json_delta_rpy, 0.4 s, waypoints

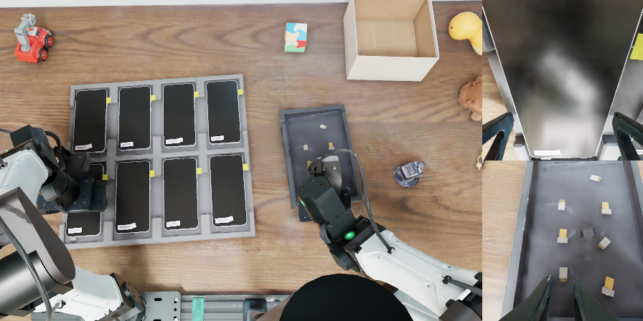R 254 -134 38, 68 6 -73, 8 -100 0, 20. L 216 376 22, -7 -1 -100, 6 -100 1, 91. Camera 18 15 885, 33 1 -94, 0 -100 -2

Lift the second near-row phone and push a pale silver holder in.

{"right": {"position": {"x": 2.8, "y": 0.2, "z": -11.5}, "rotation": {"roll": -0.6, "pitch": 0.9, "yaw": 1.1}, "grip": 0.21}, "left": {"position": {"x": 1.1, "y": -15.9, "z": 42.2}, "rotation": {"roll": 0.0, "pitch": 0.2, "yaw": -0.1}, "grip": 1.00}}
